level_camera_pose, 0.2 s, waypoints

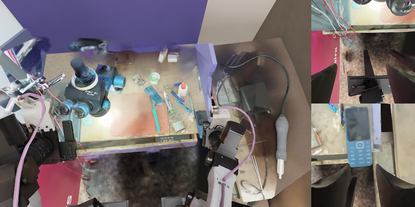R 203 815 237, 0 66 75, 100 -2 2, 40. L -275 589 139, -4 79 61, 100 0 6, 79. Camera 884, -1 91 41, 100 1 0
R551704309500566575600498502040 L431647285496579561600500506079

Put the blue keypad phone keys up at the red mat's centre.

R549709306491569572599502510043 L431647285496579561600500506080
